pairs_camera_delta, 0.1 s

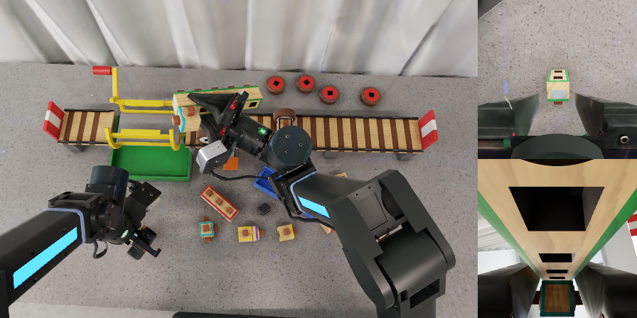R -80 -98 615, -87 -49 2, -26 49 83, 31. L -224 163 747, 2 34 94, -83 -51 20, 45. Camera 845, -1 -33 -94

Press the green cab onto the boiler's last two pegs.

R: position x=+0 y=+1 z=+3 rotation rx=-0.9 ry=-0.6 rz=-0.9 grip=-31 | L: position x=+1 y=-2 z=+1 rotation rx=+0.4 ry=-0.4 rz=+0.0 grip=+1
